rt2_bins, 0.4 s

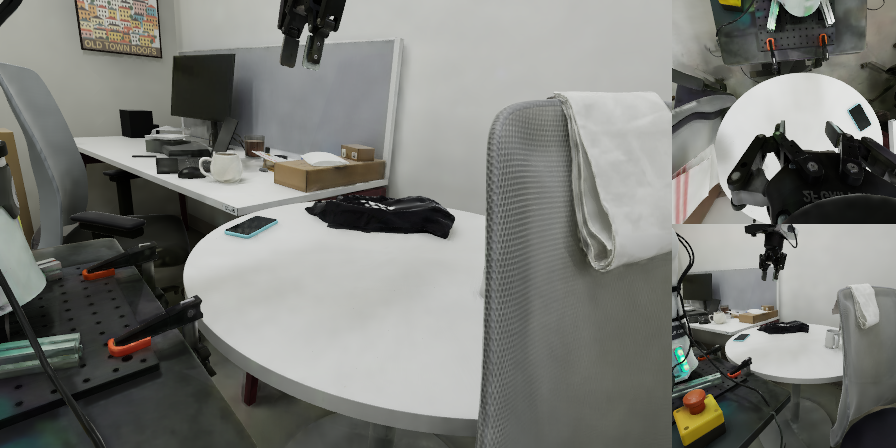R 373 -77 361, -15 8 -99, 13 99 7, 65. Camera 71 -529 322, 61 73 -32, 78 -63 6

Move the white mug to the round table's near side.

0 159 114 110 127 125 125 87
